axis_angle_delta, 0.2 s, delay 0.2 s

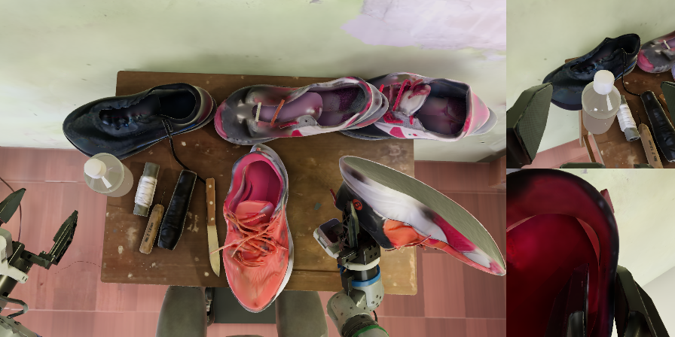R 237 -181 158, 82 17 55, -41 84 34, 15. L 234 272 214, 87 -39 -29, -39 -92 7, 82. Camera 163 -8 880, 18 -2 -98, -1 -100 2

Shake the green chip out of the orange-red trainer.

right position: 0.2 -2.9 0.4; rotation: 0.85 0.35 -0.40 10.2; gripper: 0.0
left position: 0.0 0.0 0.0
